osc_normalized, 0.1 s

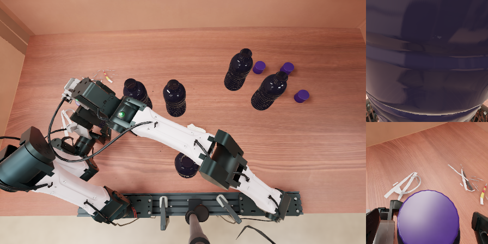R 320 342 202, 39 73 -56, 88 -47 0, 91. L 316 346 70, 92 -37 -15, -36 -93 3, 82. Camera 58 28 787, 31 1 -95, -2 -100 -2

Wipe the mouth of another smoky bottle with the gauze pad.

[-0.038, -0.070, 0.047, 0.000, 0.000, 0.000, -1.00, -0.005, 0.007, 0.002, 0.000, 0.000, 0.000, -1.00]
